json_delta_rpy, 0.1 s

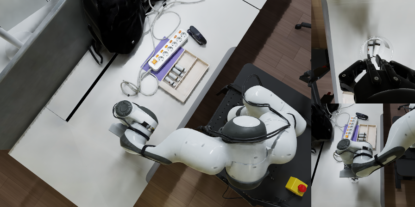R 460 351 114, -10 8 -99, 99 2 -10, 23. Camera 329 346 1231, 9 -14 -99, -83 -56 0

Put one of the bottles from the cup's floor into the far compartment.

{}
